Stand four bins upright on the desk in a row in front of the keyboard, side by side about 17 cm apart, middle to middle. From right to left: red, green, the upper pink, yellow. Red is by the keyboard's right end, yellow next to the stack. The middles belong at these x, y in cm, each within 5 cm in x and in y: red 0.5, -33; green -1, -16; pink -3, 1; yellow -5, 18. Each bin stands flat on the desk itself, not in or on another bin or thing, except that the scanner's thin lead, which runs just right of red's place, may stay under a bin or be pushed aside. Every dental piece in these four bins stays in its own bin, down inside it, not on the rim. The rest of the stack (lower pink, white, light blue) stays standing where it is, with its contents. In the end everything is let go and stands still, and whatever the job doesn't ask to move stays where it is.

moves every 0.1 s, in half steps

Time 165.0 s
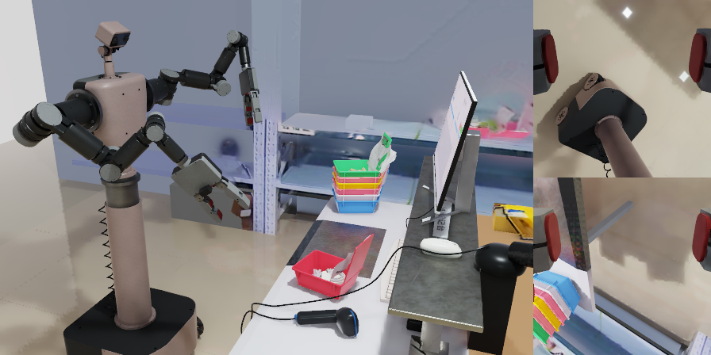C520 R470689673558578522419552527106e365645666 L487654869514594468533465412106e439604887 E500532

B519503489
B519503489
B519503490
B519503490
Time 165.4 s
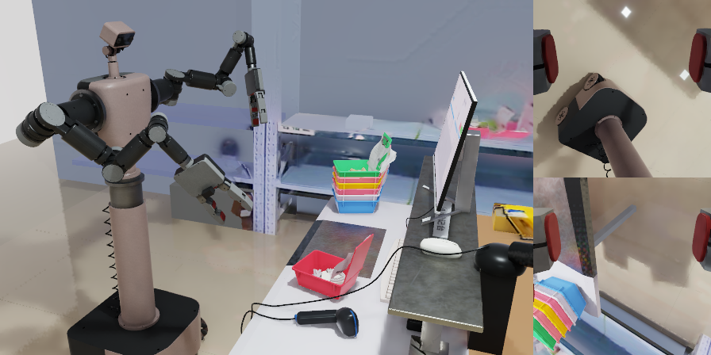C520 R473689670559578521420552529106e367645665 L493654866513594468531465412106e445604885 E500532

B519503490
B519503490
B519503489
B519503489
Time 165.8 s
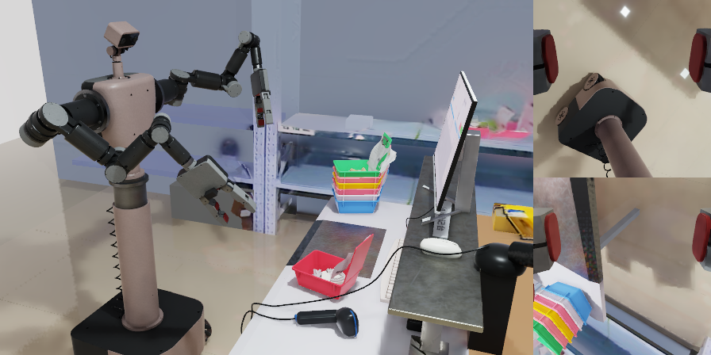C520 R476689665559578520420552531106e371645663 L500654861513594467529465411106e453604881 E500532

B519503489
B519503489
B519504490
B519504490
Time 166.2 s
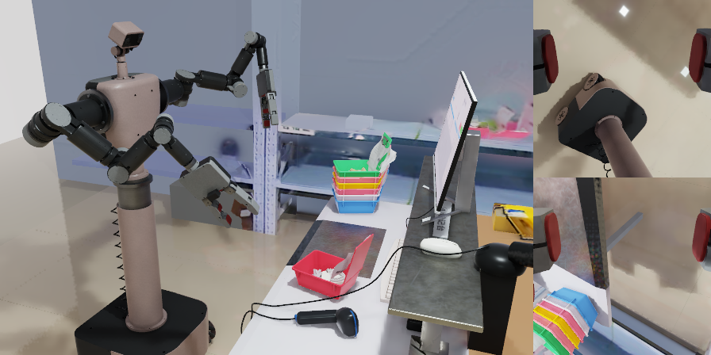C520 R479689661559578519421552532106e374645661 L507654856512594467527465410106e460604877 E500532

B519504490
B519503490
B519503489
B519503489
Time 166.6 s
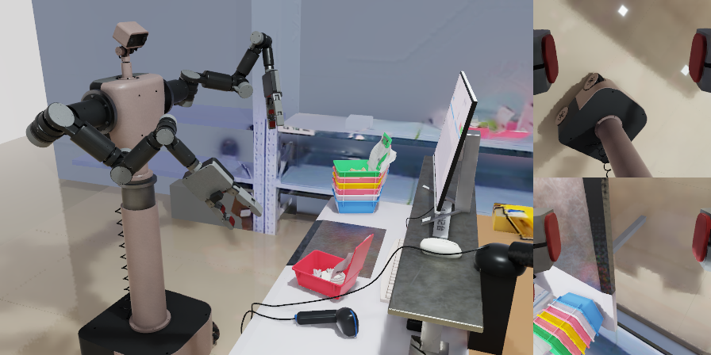C520 R482689658560578518422552534106e377645660 L514654852511594467526465410106e468604874 E500532

B519503489
B519503489
B519503490
B519503490
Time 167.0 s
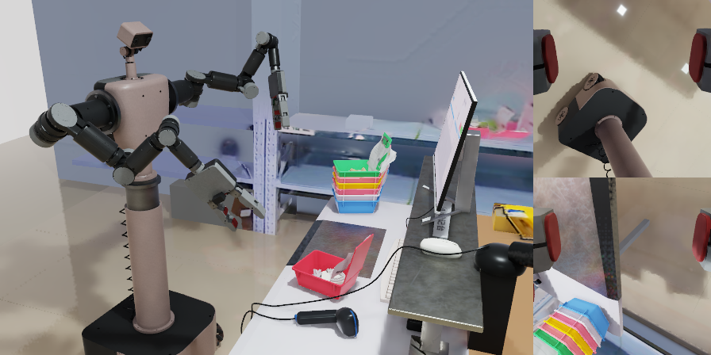C520 R484689654560578517422552535106e379645658 L521654847511594467524465409106e475604870 E500532

B519502490
B519502490
B519502489
B519502489
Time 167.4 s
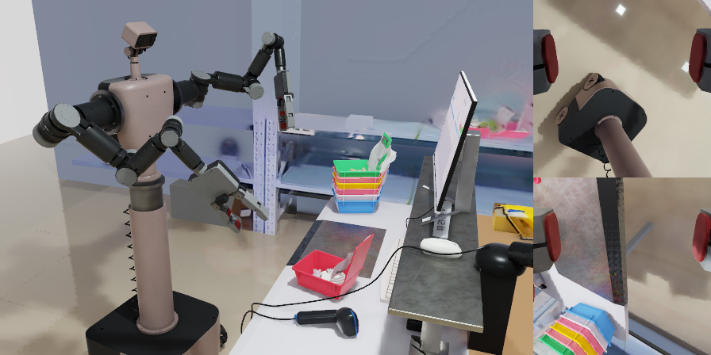C520 R487689650560578516423552537106e382645656 L526654844510594466522465409106e481604867 E500532

B519502489
B519502489
B520502490
B520502490
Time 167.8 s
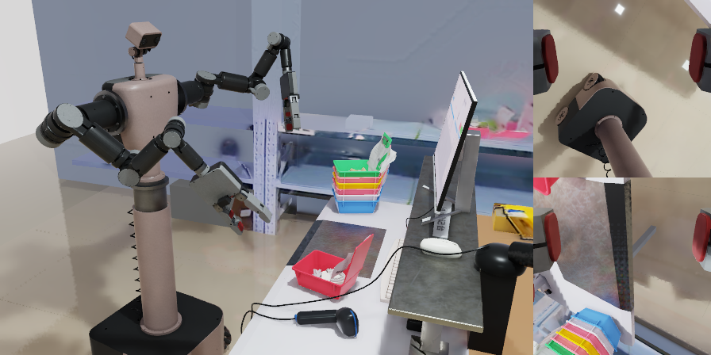C520 R490689646561578514424552538106e385645654 L534654838509594466520465409106e489604863 E500532

B520501490
B519501490
B519501489
B519502489
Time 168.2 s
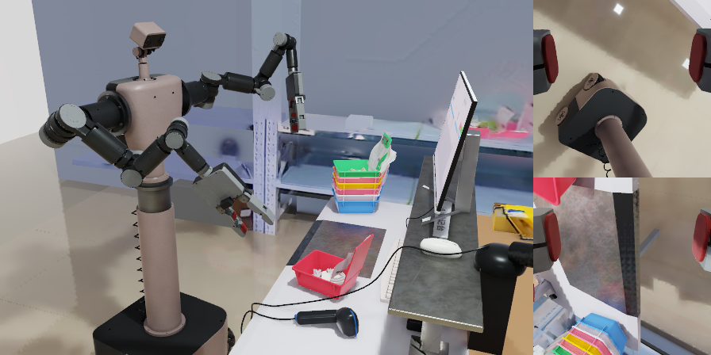C520 R492689642561578513425552540106e388645652 L540654833509594466518465408106e495604858 E500532

B519502489
B519502489
B519501489
B519501490
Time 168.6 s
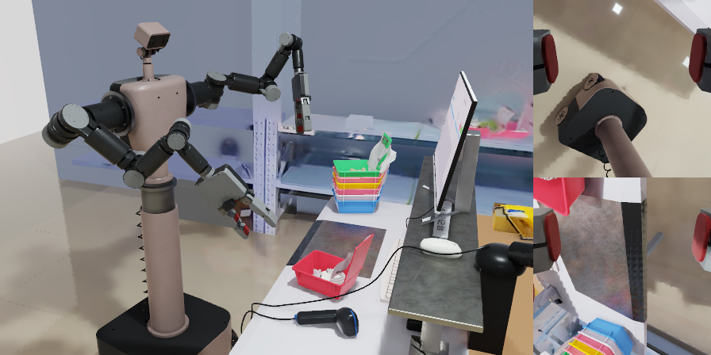C520 R495689638561578512425552541106e390645650 L546654828508594466516465408106e502604854 E500532

B520501490
B520502489
B520502490
B520502489
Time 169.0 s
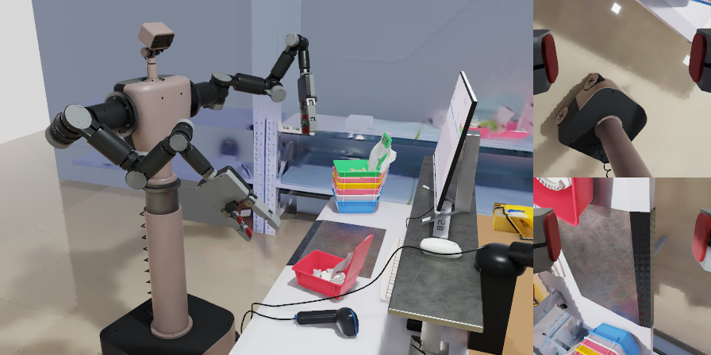C520 R497689633561578511426552543106e393645648 L552654822507594466515465408106e509604850 E500532

B519502489
B519502489
B519501489
B519501490
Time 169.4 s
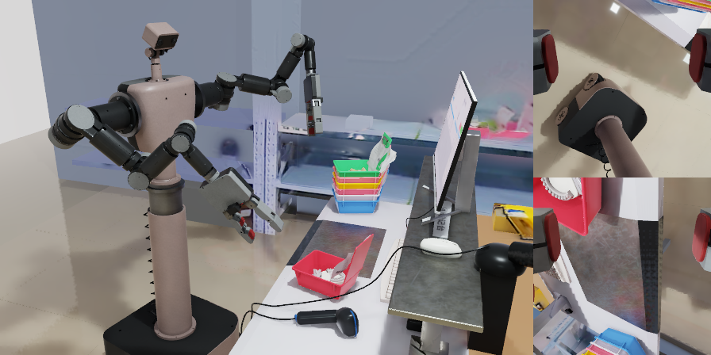C520 R499689629562578509427552544106e395645646 L558654817507594466513465407106e515604845 E500532

B519501490
B519502490
B519502490
B519502489
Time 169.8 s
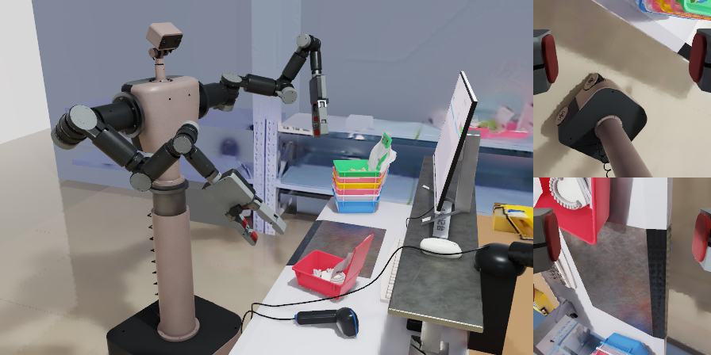C520 R501689625562578508428552546106e397645644 L563654812506594465511465407106e521604841 E500532

B520502489
B520502489
B520502489
B520502490
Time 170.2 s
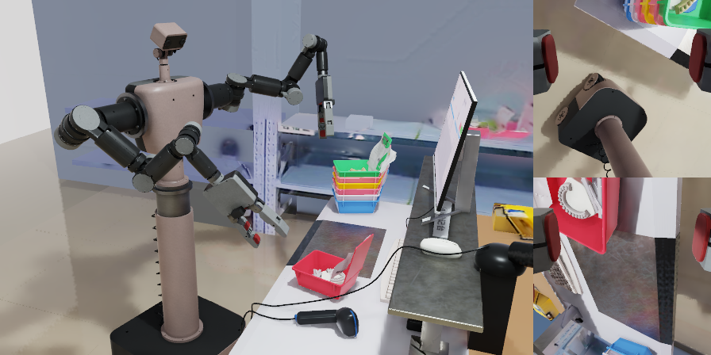C520 R504689620562578507429552547106e400645641 L570654806505594465509465407106e528604836 E500532

B519501490
B519501490
B519501489
B519502489
